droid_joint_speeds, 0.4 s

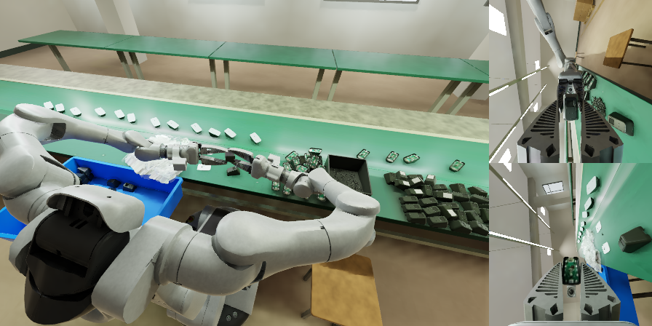R joints -5 -64 -112 -83 146 -52 45, 499 -34 166, 19 98 3, -14 5 -99, 45. L joints -25 66 147 -110 22 -26 36, 475 -8 172, 29 -95 -9, -12 6 -99, 55. Camera -82 -273 751, 67 21 -71, 30 -95 1

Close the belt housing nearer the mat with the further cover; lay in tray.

[0.00, 0.00, 0.00, 0.00, 0.00, 0.00, 0.00, 0.66, 0.03, -0.02, -0.01, 0.00, -0.03, 0.02, 0.01, 0.62]
